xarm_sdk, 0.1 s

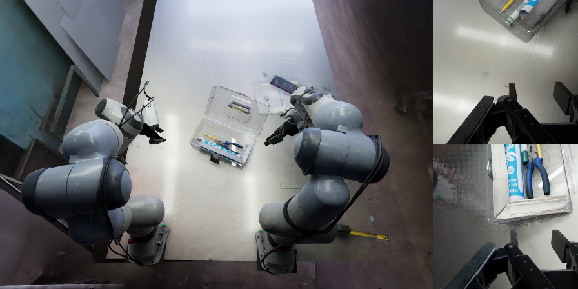R 410 -244 155, -20 67 -72, 77 -35 -54, 46. L 402 261 177, 17 -46 -87, -94 -35 0, 50. Camera -169 -17 1214, 46 1 -89, 5 -100 1
right.set_servo_cartesian([410.2, -244.0, 155.3, -142.9, -26.3, 47.1])
right.set_gripper_position(447)
left.set_servo_cartesian([401.9, 261.4, 177.2, 180.0, -29.4, -69.7])
left.set_gripper_position(486)

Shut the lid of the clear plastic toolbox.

right.set_servo_cartesian([489.9, -279.5, 181.5, -130.5, -40.1, 30.1])
right.set_gripper_position(832)
left.set_servo_cartesian([401.7, 261.2, 177.2, 179.9, -29.4, -69.6])
left.set_gripper_position(483)
